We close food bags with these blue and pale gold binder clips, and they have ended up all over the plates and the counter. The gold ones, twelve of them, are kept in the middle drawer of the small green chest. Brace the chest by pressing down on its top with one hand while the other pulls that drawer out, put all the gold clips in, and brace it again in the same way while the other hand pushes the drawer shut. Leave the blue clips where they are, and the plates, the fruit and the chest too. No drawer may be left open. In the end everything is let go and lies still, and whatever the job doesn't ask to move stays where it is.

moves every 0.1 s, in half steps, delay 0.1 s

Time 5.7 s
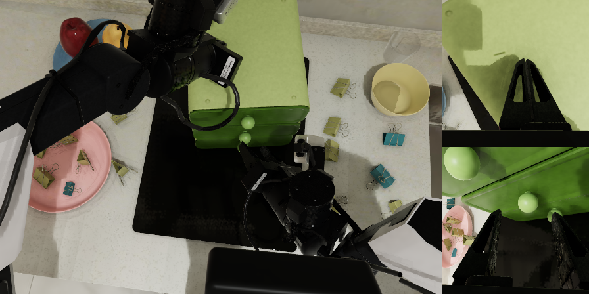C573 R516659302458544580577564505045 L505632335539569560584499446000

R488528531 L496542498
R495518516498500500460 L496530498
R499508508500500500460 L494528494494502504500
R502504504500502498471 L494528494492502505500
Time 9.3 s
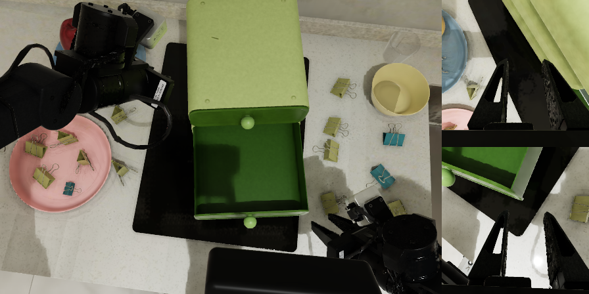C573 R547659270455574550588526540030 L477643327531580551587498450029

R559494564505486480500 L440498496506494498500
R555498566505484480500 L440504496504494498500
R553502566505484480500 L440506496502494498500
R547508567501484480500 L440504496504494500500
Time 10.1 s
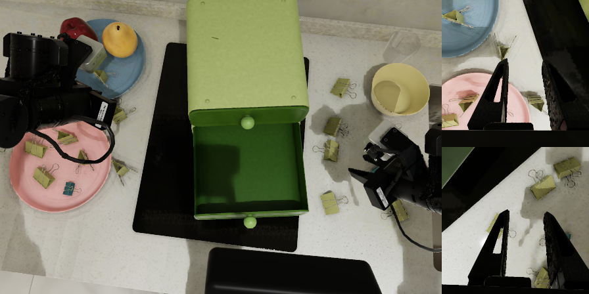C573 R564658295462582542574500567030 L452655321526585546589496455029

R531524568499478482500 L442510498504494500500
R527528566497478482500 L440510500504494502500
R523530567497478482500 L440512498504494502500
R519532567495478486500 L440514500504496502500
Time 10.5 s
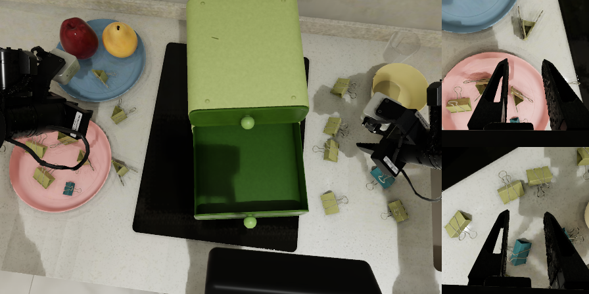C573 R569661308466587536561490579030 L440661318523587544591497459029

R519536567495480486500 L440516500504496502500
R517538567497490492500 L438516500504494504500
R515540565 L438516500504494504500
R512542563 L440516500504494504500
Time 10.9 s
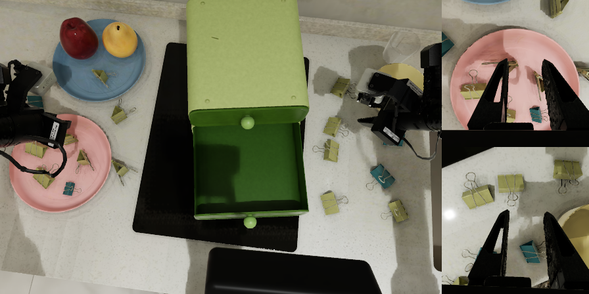C573 R572665321468589533551487585030 L428667315520589541592497461029

R510542563 L440516500502494504500
R507532538 L462504507
R506532530 L468500508506498502500
R504528530 L469500510506500504500
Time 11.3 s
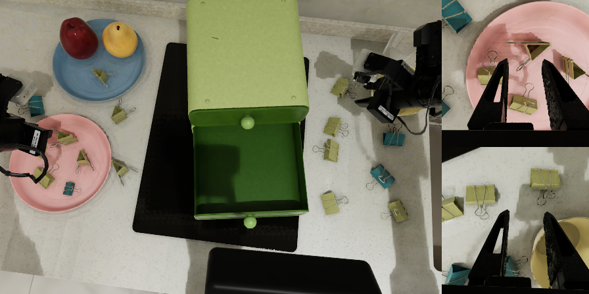C573 R573670331469589532551488585030 L418673313518591539594497465029

R505522540 L463500509506498504500
R504522524 L475496512508500503500
R503522518 L479492514508500503500
R501516516498498498500 L481490513508500503500
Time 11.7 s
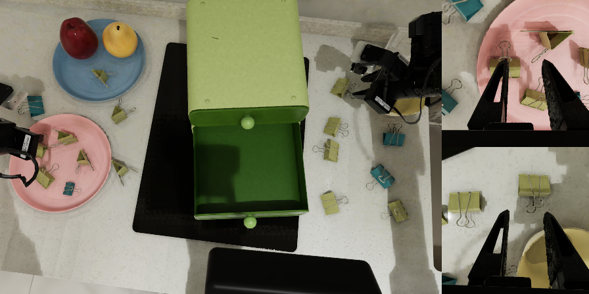C573 R574673337469589532551488585030 L413676311516591538594497466029

R501514516 L483492513508500501500
R503514514 L485490515508500501500
R503514512 L485488517508500503500
R503512512 L485488517508500503500
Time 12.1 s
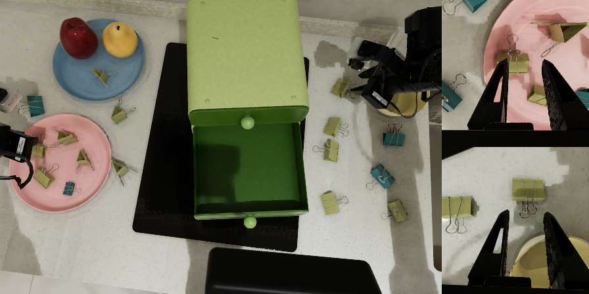C573 R573675340469590531551488585030 L410677310516592537594497467029

R503512512 L485488515508502503500
R503510510 L489486517508502503500
R502508504 L493484521510500503500
R504506500 L498482522510502503500
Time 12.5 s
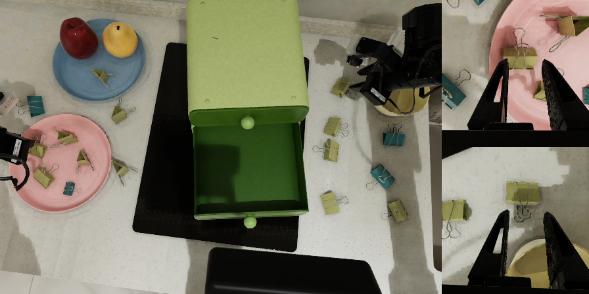C573 R573677343469590531551488585030 L408679309515592536594497467029

L499482520510502503500
L499482518508502501500
L499480520510502501500
L499484516508502501500
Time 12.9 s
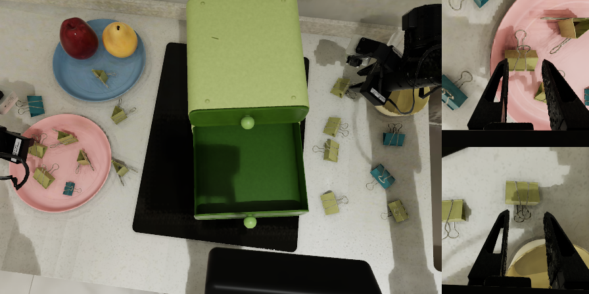C573 R574677343469590531551488585030 L407678311515591537594498467029

L499490510
L500494504
L500496502
hold
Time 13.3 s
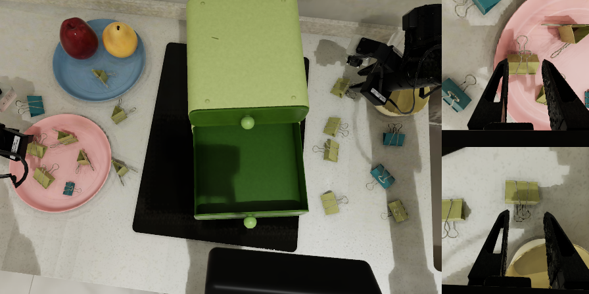C573 R574677343469590531550488585030 L407677311515591539594499467029

hold
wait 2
L502528506500496500500
L505556510500494500500
L508564501496496500500
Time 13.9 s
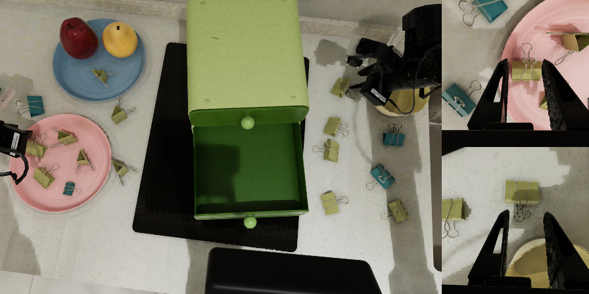C573 R574677342469590531550488585030 L407678314514589543594501467029

L510554493494498498500
L506526498496500500471
L504512498498500500471
L502506498498500500485
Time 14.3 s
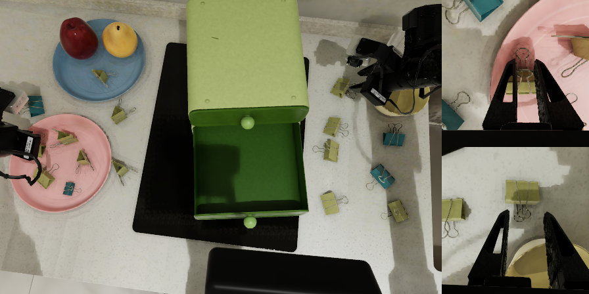C573 R574677342469590531550488585030 L408686314513590541595500468015

L502504498498500500486
L505478492498498500486
L509452487496498500486
L541428485498496502490
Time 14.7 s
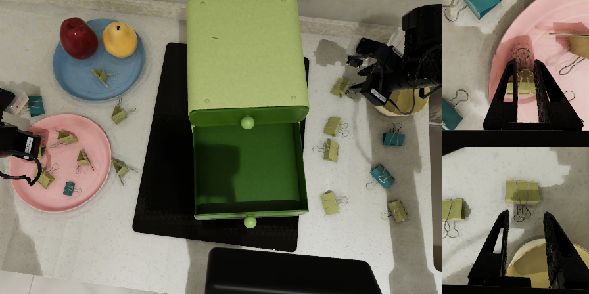C573 R574677342469590531550488585030 L408684313513591539595499469015

L567422483498494502490
L589424478498496500490
L588430472496496502490
L592432471496498502490
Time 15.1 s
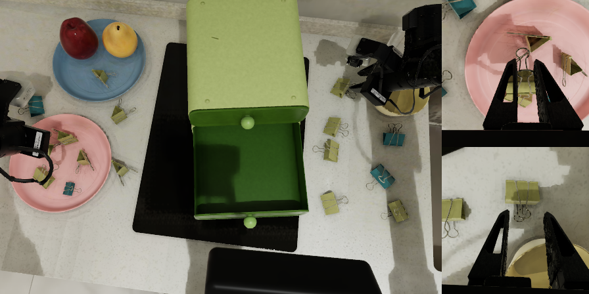C573 R574677342469590531550488585030 L420670310509592538597500475015

L594432473498498500490
L597432477498498502490
L597434477498498502490
L589444480498498500490
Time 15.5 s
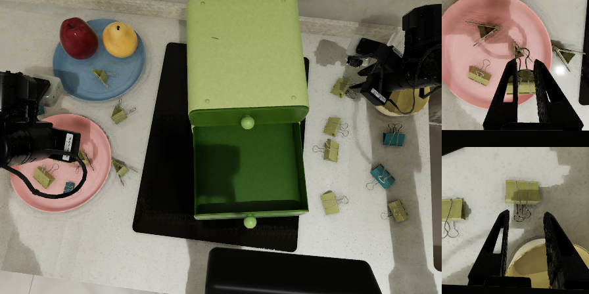C573 R574677342469590531550488585030 L440656303505594535598502481015

L575454481498498500490
L569462481498498502490
L569464481496496502490
L573468481496496500490
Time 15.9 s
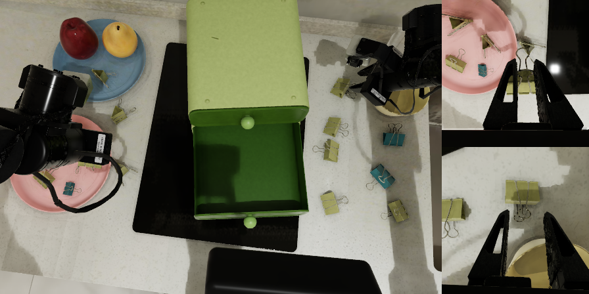C573 R574677342469590531550488585030 L452649300503594534599502486015

L573472483496498502490
L573478479496498502490
L575478481496496502490
L575484479496498502490
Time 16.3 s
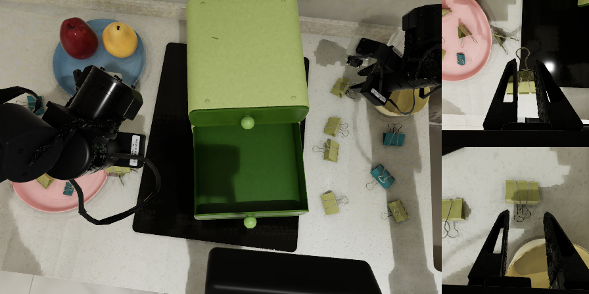C573 R574677342469590531550488585030 L465643296500595532600503492015

L577488479496498502490
L575494477494496504490
L577498479496496504490
L575508479496496504490
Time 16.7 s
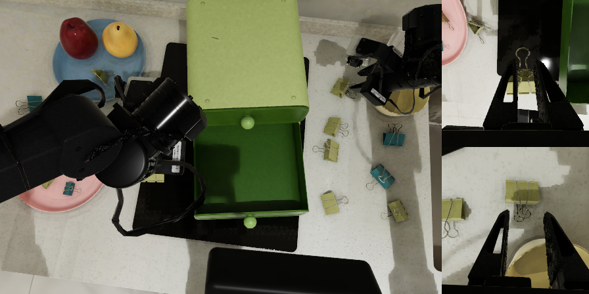C573 R574677342469590531550488585030 L481641292496596529600505498015

L575514477496498504490
L545510487
L539514487498500502490
L535514489498494502490
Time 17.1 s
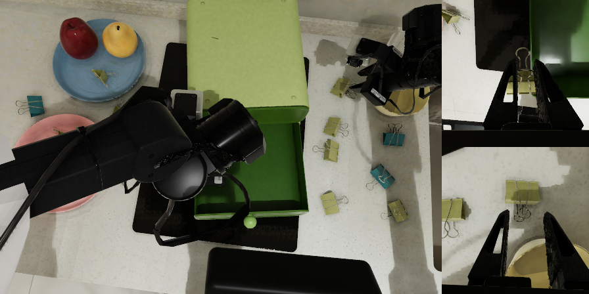C573 R574677342469590531550488585030 L491643289494596527600506500015

L541516487
L525514490
L520512493498498502490
L516510495
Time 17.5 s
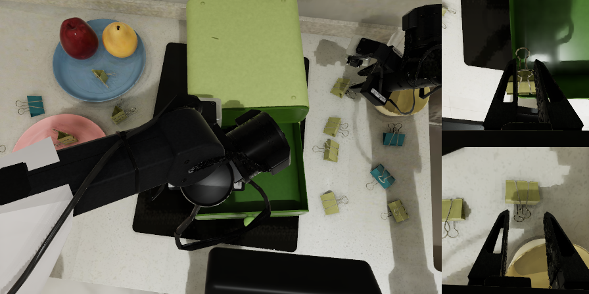C573 R574677342469590531550488585030 L497646287493596526600507502015

L518512495
L516512493498498502490
L514508495
L512508495
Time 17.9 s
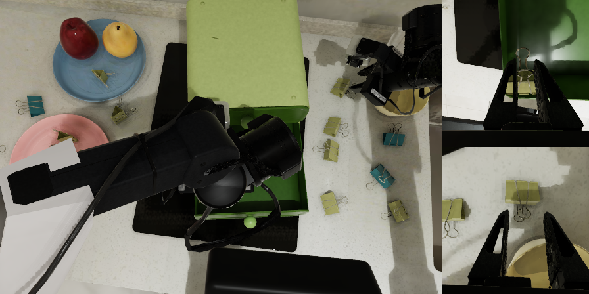C573 R574677342469590531550488585030 L500647286492597525600507504015

L512510495500500502490
L512508495
L508506495
hold
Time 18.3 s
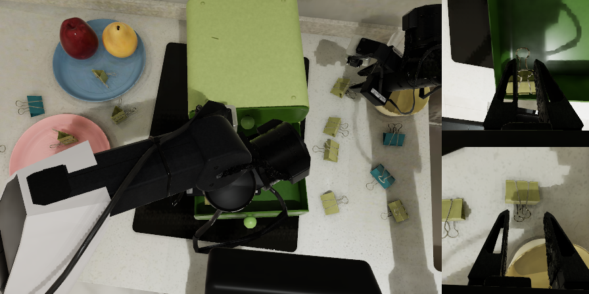C573 R574677342469590531550488585030 L502649285492597524600507504015

hold
hold
R500526504 L500524498498502502490
R501550508 L502550494494504502490
R500556504 L499566492492506503490
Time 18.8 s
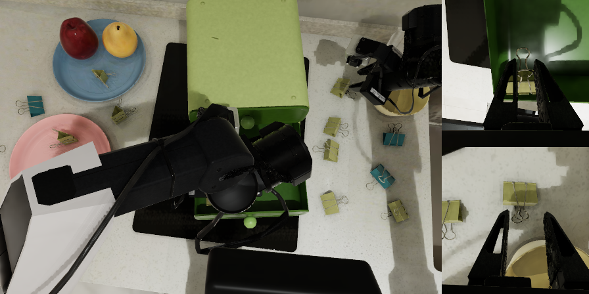C573 R574678344469589532550486585030 L503651285492597524600507503015

R498552500 L496570494492506503490
R496530500498500500470 L494556496494504500504
R498514500500500500470 L494542498
R498504500500500500485 L496524500498500502514
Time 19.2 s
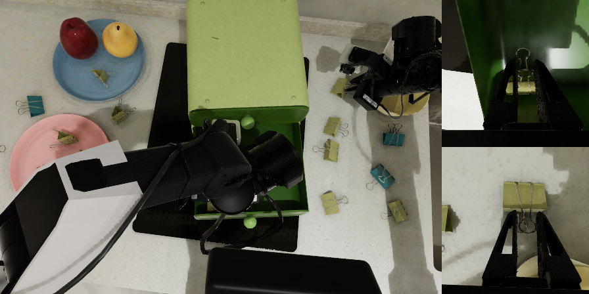C573 R574686344469590532551487585016 L503663284492597521600508499015

R498502498500500500485 L498512498498500502511
R500472496500500500485 L500478498500502500506
R501446492 L498448500
R496430478 L476430504502508496500
